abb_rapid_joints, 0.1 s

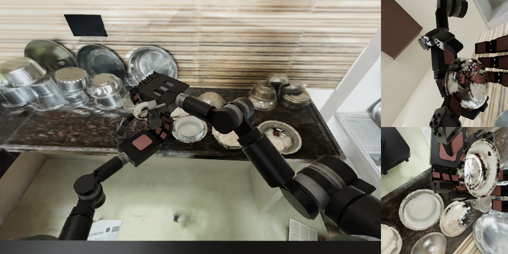R joints 154 -109 -121 -55 40 32 -24, 593 144 199, -20 85 -49, 96 6 -28, 100, tips -33 86 167, 28 195 215, 19 219 189, 20 237 158. L joints 74 96 85 70 -78 -42 95, 609 191 191, 90 21 39, -15 97 -17, 77, tips -32 -94 159, 4 -186 190, -10 -205 163, -18 -214 128. Torso joints 76. Base. Camera 110 1 685, 66 1 -75, 0 -100 -1
T_ROB_R: MoveAbsJ [154.0,-108.7,-120.9,-55.0,40.1,32.1,-23.6], vmax, fine, tool0;
T_ROB_R: g_MoveTo 100.3;
T_ROB_R: Set_thumb [-32.7,86.4,166.8];
T_ROB_R: Set_index [28.3,194.6,214.6];
T_ROB_R: Set_middle [19.4,218.8,188.9];
T_ROB_R: Set_ring [20.2,237.3,157.8];
T_ROB_L: MoveAbsJ [73.6,96.2,85.4,70.3,-77.6,-42.3,94.6], vmax, fine, tool0;
T_ROB_L: g_MoveTo 76.8;
T_ROB_L: Set_thumb [-31.9,-94.2,159.1];
T_ROB_L: Set_index [4.3,-185.6,190.5];
T_ROB_L: Set_middle [-9.8,-204.6,163.1];
T_ROB_L: Set_ring [-18.4,-213.7,128.2];
Set_torso [76.0];
Set_base [0.0,0.0,0.0];

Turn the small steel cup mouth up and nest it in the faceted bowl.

T_ROB_R: MoveAbsJ [153.4,-108.1,-123.4,-53.7,43.6,26.3,-25.4], vmax, fine, tool0;
T_ROB_R: g_MoveTo 99.3;
T_ROB_R: Set_middle [20.0,219.8,189.8];
T_ROB_R: Set_ring [20.3,238.2,158.5];
T_ROB_L: MoveAbsJ [73.6,96.2,85.4,70.3,-77.6,-42.3,94.4], vmax, fine, tool0;
T_ROB_L: g_MoveTo 76.1;
T_ROB_L: Set_thumb [-31.8,-94.4,158.9];
T_ROB_L: Set_index [4.5,-185.3,190.2];
T_ROB_L: Set_middle [-9.4,-204.7,163.1];
T_ROB_L: Set_ring [-18.4,-213.8,128.2];
